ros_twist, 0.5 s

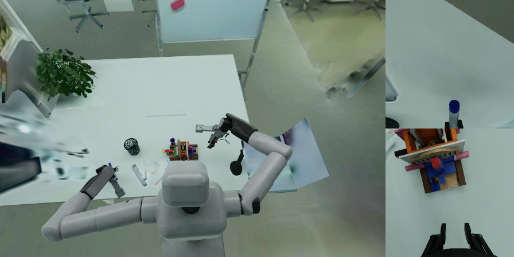R 448 -144 109, 2 30 -95, 97 -25 -6, 31. L 325 480 53, 40 21 -89, -49 87 -1, 14. Camera -170 4 1345, 51 -3 -86, -6 -100 0

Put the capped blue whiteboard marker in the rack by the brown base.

right_twist: {linear: {x: 0.000, y: 0.000, z: 0.000}, angular: {x: 0.00, y: 0.00, z: 0.00}}
right_gripper: {position: 0.032}
left_twist: {linear: {x: 0.057, y: -0.117, z: 0.172}, angular: {x: -0.56, y: 0.23, z: 0.40}}
left_gripper: {position: 0.000}
